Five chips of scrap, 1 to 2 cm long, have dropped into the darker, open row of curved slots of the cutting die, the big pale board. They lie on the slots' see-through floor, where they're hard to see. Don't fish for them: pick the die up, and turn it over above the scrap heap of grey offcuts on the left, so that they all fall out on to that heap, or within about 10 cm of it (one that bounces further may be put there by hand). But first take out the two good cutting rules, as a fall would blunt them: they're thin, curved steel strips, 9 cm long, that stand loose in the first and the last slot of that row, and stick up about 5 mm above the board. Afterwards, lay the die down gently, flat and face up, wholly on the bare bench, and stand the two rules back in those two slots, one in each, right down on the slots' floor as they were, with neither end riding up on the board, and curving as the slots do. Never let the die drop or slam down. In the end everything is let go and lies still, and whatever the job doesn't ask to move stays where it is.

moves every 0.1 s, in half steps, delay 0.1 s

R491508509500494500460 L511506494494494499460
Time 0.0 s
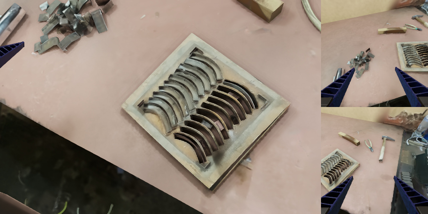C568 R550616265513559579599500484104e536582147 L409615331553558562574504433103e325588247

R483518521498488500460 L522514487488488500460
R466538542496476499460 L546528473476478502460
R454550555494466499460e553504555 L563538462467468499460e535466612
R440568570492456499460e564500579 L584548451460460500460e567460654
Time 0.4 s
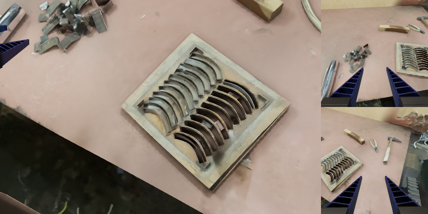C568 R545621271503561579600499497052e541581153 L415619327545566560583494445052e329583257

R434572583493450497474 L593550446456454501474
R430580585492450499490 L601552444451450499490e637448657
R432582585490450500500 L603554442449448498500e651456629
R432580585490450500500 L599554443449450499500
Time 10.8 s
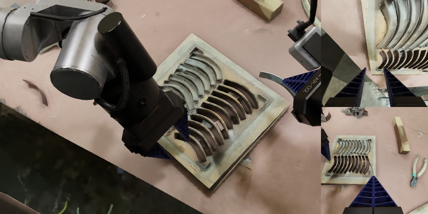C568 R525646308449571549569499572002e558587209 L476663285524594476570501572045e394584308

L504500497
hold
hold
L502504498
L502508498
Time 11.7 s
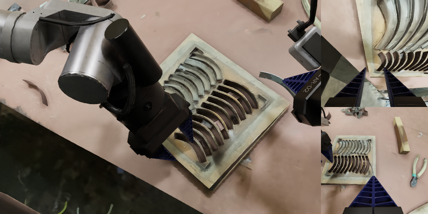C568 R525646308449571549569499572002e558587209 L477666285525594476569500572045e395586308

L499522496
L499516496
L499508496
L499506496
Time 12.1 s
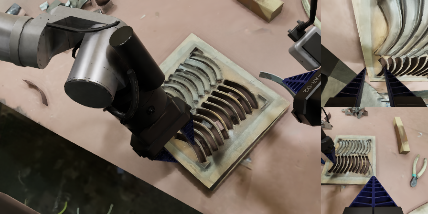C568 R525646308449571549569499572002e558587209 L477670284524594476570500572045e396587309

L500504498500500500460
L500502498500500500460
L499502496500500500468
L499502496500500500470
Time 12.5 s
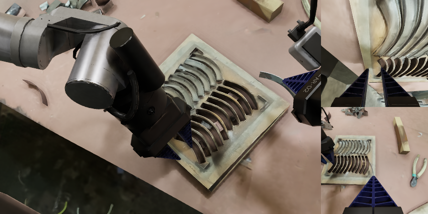C568 R525646308449571549569499572002e558587209 L478670285525594477569500572031e396587309

L497502496498500500470
L497500496498500500470
L493500495
L491500495
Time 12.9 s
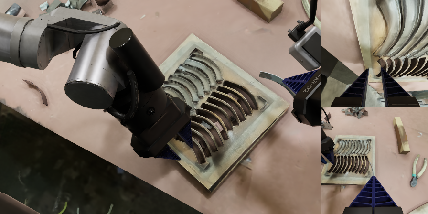C568 R525646308449571549569499572002e558587209 L477670284525594476569500572031e395587309

L479500493500502500490
L469500493
L456500490500504500490
L450500489
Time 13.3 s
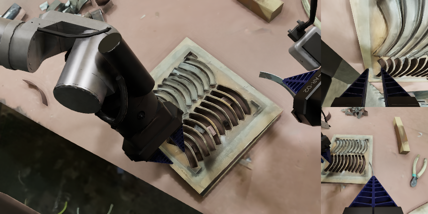C568 R525646308449571549569499572002e558587209 L473670282525594476570500571031e391587309

L437500485500506500490
L429500482500508500490
L422500481500506500490
L422500479500506500490
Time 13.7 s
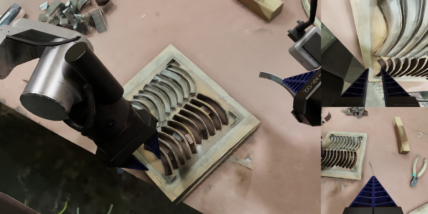C568 R525646308449571549569499572002e558587209 L460670279524594474573500568031e380585307

L422500479502508500490
L422500479502508500490
L424498481500506500490
L424498481500506500490
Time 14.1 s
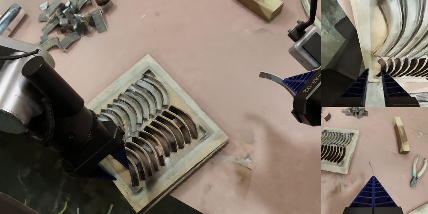C568 R525646308449571549569499572002e558587209 L444670275522594474577500564031e365584302

L433500482
L439500485500504500490
L452500489500506500490
L460498492
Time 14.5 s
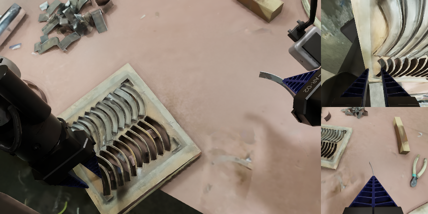C568 R525646308449571549569499572002e558587209 L430670271521594473579500561031e353583295

L471498494
L479500497
L492500499
hold
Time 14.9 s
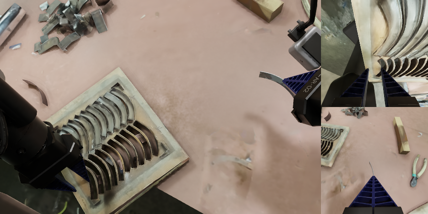C568 R525646308449571549569499572002e558587209 L425670270521594472580500560031e348583290

hold
hold
L500500502502502500514
L500500502502502500514
L500500502500500500513
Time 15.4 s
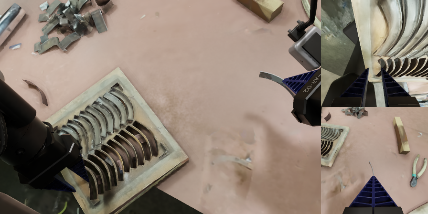C568 R525646308449571549569499572002e558587209 L425670270520594472580500560037e347583290

hold
hold
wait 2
L500492502
L500486502
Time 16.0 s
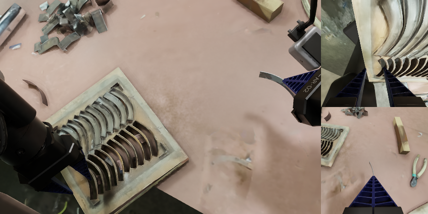C568 R525646308449571549569499572002e558587209 L424670270520594472580500560044e347583290

L494476501498494500500
L488470502494486501500
L479468507486472502500
L471468508480462503500
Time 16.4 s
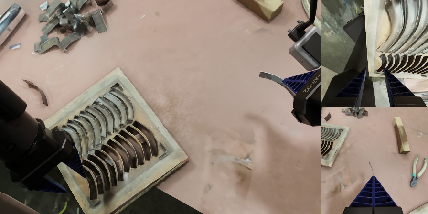C568 R525646308449571549569499572002e558587209 L423665270522593470575503566045e344582285

L463478510474450502500
L458488506468442501500
L458494504465440499500
L462496502465440497500
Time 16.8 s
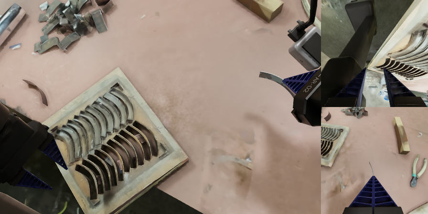C568 R525646308449571549569499572002e558587209 L415661272534586463547519586045e334582271

L467500499465440495500
L471502498466440491500
L477502497466440487500
L479504497466440487500
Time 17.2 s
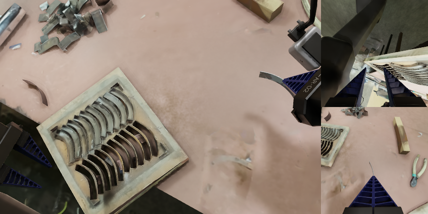C568 R525646308449571549569499572002e558587209 L409660272555574462510539592045e328582256

L481508497467442485500
L486508498467442481500
L490510498466442477500
L490512498468442476500
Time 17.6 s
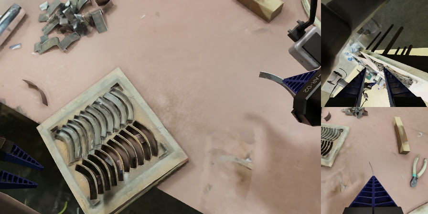C568 R525646308449571549569499572002e558587209 L406662271577558474481560578045e327582243

L492514499468444474500
L496514501468444472500
L498516500469446470500
L500516500471446468500e503574409
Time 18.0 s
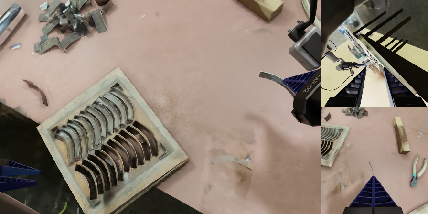C568 R525646308449571549569499572002e558587209 L405664271592538498468580551045e326588232

L504518499470446464500e512586393
L509516503472448462500
L510518500472450462500
L512520500474450461500e554580401
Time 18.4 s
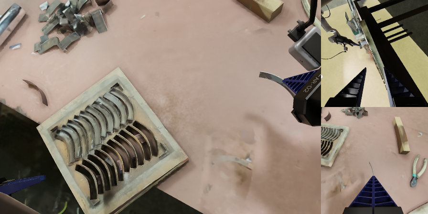C568 R525646308449571549569499572002e558587209 L405668272594518529476594522045e329602214

L514518500476456463500e562576404
L512516502481462468500
L510512500487476478500
L508506501491484483500
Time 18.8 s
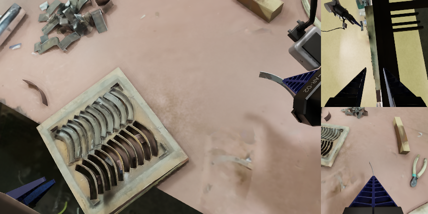C568 R525646308449571549569499572002e558587209 L408672272585503553495600502045e339615198

L504502501497492490500e532520469
Le525512476
L499498504
hold
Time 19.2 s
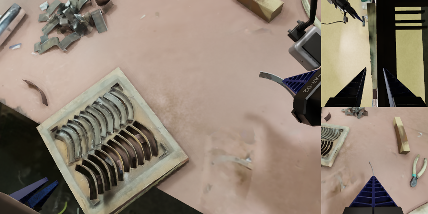C568 R525646308449571549569499572002e558587209 L408673272582500558500600500045e344618194

hold
hold
hold
L507498505
L511498508
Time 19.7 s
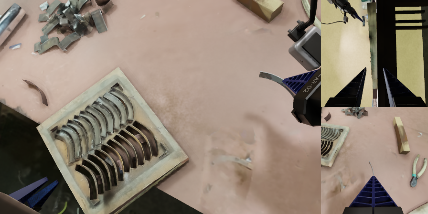C568 R525646308449571549569499572002e558587209 L409672272582500558500600500045e344619194

L523498517e522520485
L534500523e526528484
L542496536
L552496539
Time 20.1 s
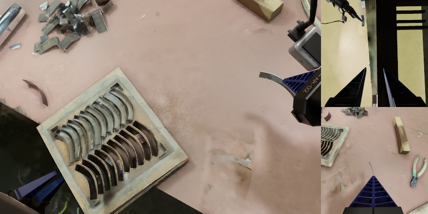C568 R525646308449571549569499572002e558587209 L414673276582500558500600499045e347623192

L552496535
L547496531
L536496525e511528504
L527494518e510522502
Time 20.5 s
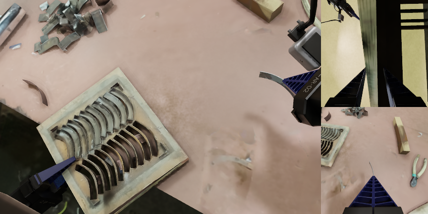C568 R525646308449571549569499572002e558587209 L424673283582500557500600499045e347629195

L514498512
L509498505
L504500501500500500460
L502500500500500500460
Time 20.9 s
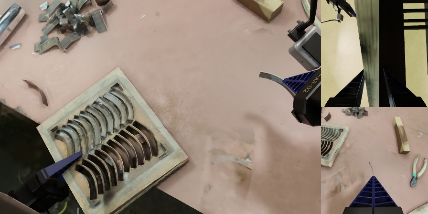C568 R525646308449571549569499572002e558587209 L426672284582500558500600500038e348632195

L500500500500500500469
L500502500500500500481
L500502500500500500481
L500500500500500500481
L500500500
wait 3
L500496500
L500490500
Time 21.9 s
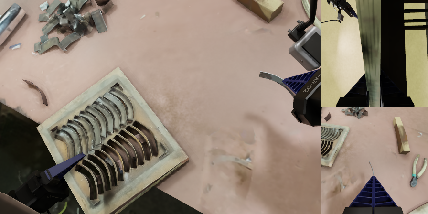C568 R525646308449571549569499572002e558587209 L426672284582500558501600500020e348632195

L498478502
L496464503
L490444514502506498490
L487428524504510497490
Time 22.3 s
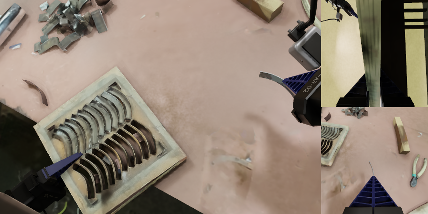C568 R525646308449571549569499572002e558587209 L425670285582502558499600498020e346628196

L476420544504514499490
L470416555504518499490
L468416570507520503490
L471418575507518505490e454486574
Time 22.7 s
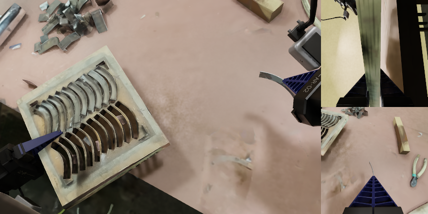C568 R525646308449571549569499572002e558587209 L419657295587503550498600497020e336622205

L472424583505516509490e461486575
L471428587506512515490
L473428589508510523490
L471432589508510529490
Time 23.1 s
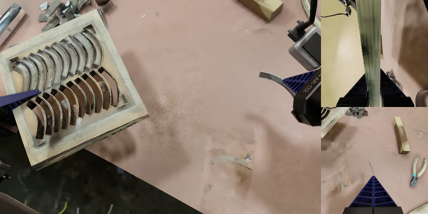C568 R525646308449571549569499572002e558587209 L412643312590511542488599499020e327615222

L471434589510508537490e480430586
L469434592510506541490e492424580
L471430589511504547490
L473432587510502551490
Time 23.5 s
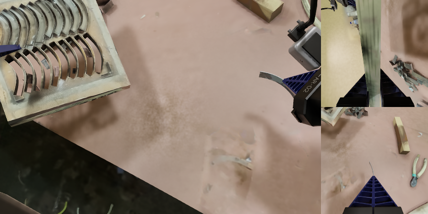C568 R525646308449571549569499572002e558587209 L405632330586534538461592505020e323599240

L478430582508500555490
L481426578509498557490
L485426573509502557490
L486428571507504558490
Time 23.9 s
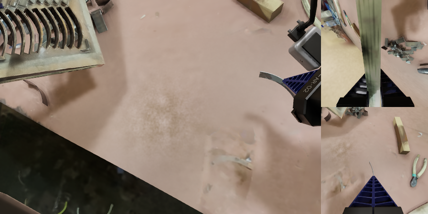C568 R525646308449571549569499572002e558587209 L400621346565565539427568508020e329581256

L488434567506510556490
L491438562508518551490
L496452555508526543490
L505456550510536537490
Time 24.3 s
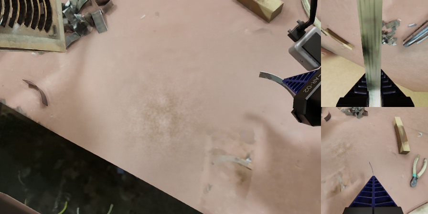C568 R525646308449571549569499572002e558587209 L395612358535586537406531518020e340578278

L512468543511544533490
L516478540512550527490
L521484533515552522490
L525488531517552522490e535480515
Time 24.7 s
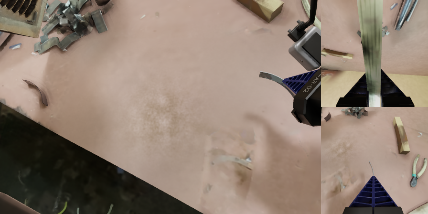C568 R525646308449571549569499572002e558587209 L396608367525591534414505550020e352578292

L534492523519554519490e525478506
L537492521521554517490
L540498510524552515490
L541502504528552514490
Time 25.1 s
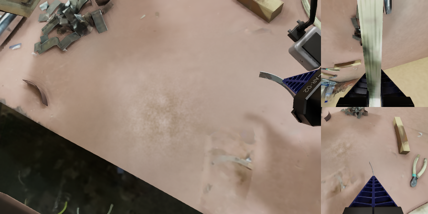C568 R525646308449571549569499572002e558587209 L402608372524590537440484578020e356576293

L537508490532552513490
L536510483534552511490
L534518471538550509490
L531524467541548506490e436508439
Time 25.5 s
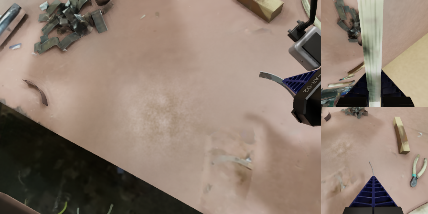C568 R525646308449571549569499572002e558587209 L408611371531583547474460588020e349578288

L522536460542546508490
L516544459544544510490
L508552460546542511490
L500562458546542511490
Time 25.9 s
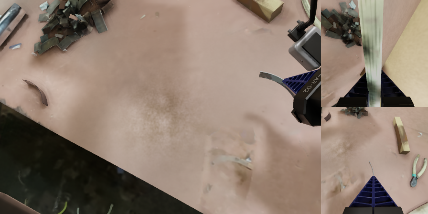C568 R525646308449571549569499572002e558587209 L411619364543568559505433574020e336580275

L498560462540536510490
L497552468535530507490
L501532478525522504490
L500518486516512502490
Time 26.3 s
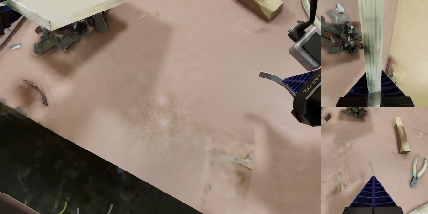C568 R525646308449571549569499572002e558587209 L410631357554555564526417549020e330583263

L503500495510506499490
L504494499
L504490501
L505488503
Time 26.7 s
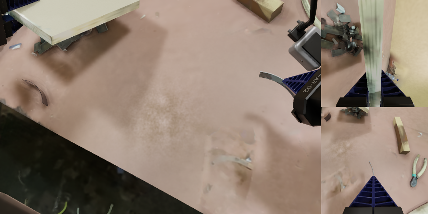C568 R525646308449571549569499572002e558587209 L410634356556553564529415545020e329583261

L505488503
L505488503
L502490502
L502492502
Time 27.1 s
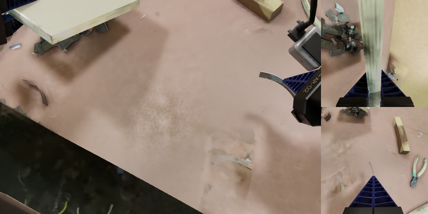C568 R525646308449571549569499572002e558587209 L410633356556552565528415544020e329583261

L502494502
L502496502
hold
hold
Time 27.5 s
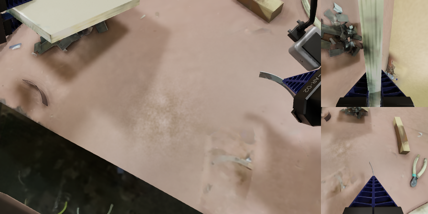C568 R525646308449571549569499572002e558587209 L410632356556551565528414543020e329583261

hold
L501492504494496499490
L501484508488490498490
L505466518479482495490
L506454525471476494490
L507438533462468491490
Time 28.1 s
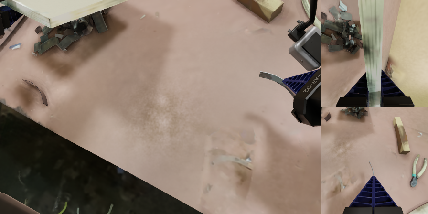C568 R525646308449571549569499572002e558587209 L411629358551559563521421557020e331582265

L506428540458462488490
L500430540458460488490
L494438541460458490490
L484452539460456490490
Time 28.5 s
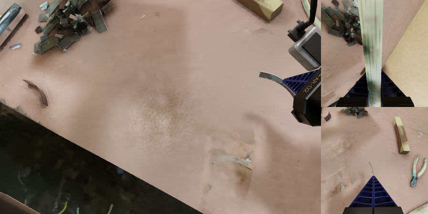C568 R525646308449571549569499572002e558587209 L412617365540574555496442581020e339580279

L479458537460454490490
L472470530462452490490
L471474525464452489490
L463482512468450489490
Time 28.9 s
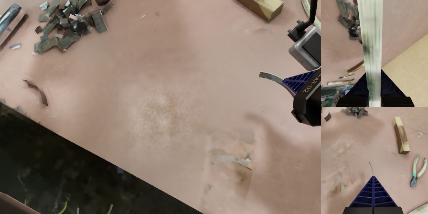C568 R525646308449571549569499572002e558587209 L408609371530585543464468588020e351576290

L462486504472446486490e527480508
L460496492475446483490e505484495
L461498484477446483490
L464504475479448481490
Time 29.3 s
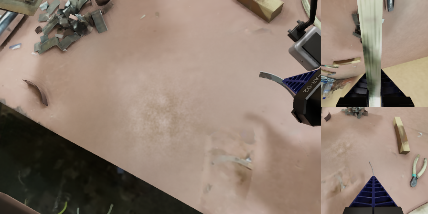C568 R525646308449571549569499572002e558587209 L401606371525590537430491571020e356574292

L472506474481448479490
L481508466484448474490
L486508462486450472490
L493516455489458467490
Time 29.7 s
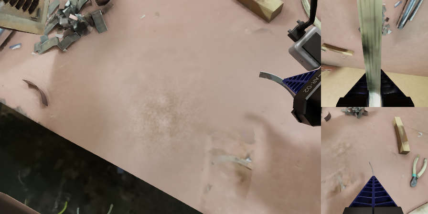C568 R525646308449571549569499572002e558587209 L397606366528589536408514537020e349575287

L501522453490462463490
L506536447492472457490
L512544444495482450490
L513556435496490446490
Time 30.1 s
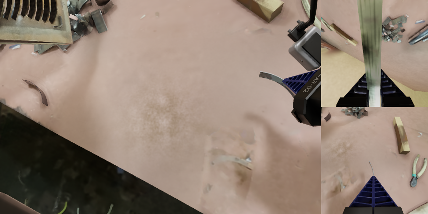C568 R525646308449571549569499572002e558587209 L398610356546579540412545513020e336581274

L516564431496494444490
L517570425493498442490
L519572422491502443490
L524570418492502445490
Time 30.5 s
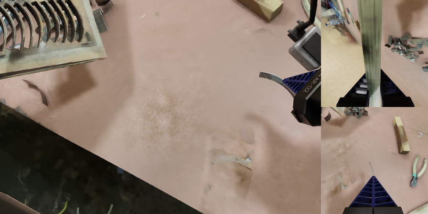C568 R525646308449571549569499572002e558587209 L401621343573554541437577510020e325594252

L529566413490502445490
L538562405490502447490
L542560403489500451490
L544558400490498457490
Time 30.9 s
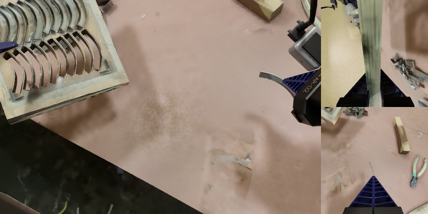C568 R525646308449571549569499572002e558587209 L406634327588526540470595506020e324615234

L543556398490498463490
L543554398494496471490
L545556396494496477490
L546554400495494482490e568514399
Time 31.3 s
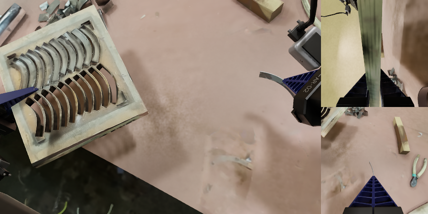C568 R525646308449571549569499572002e558587209 L413646309589507545491600501020e335631213

L547552406498492486490e573500404
L548550416497490490490
L549546424497488490490
L543538439499490492490
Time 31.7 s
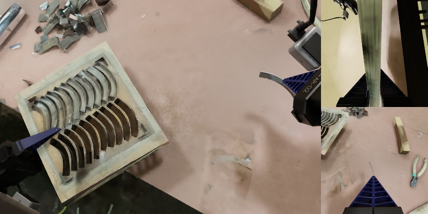C568 R525646308449571549569499572002e558587209 L420659293585503553496600500020e349633195

L537536452499492492490
L528532468499496494490e515498490
L523528476499500494490e493500505
L516522483499502494490
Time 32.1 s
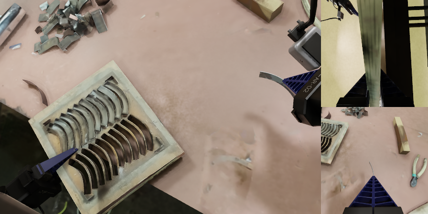C568 R525646308449571549569499572002e558587209 L424668286581502559497600500020e359633188

L513510490501502494490
L511502492501504496490e486504512
L509502493e478498513
L509502491
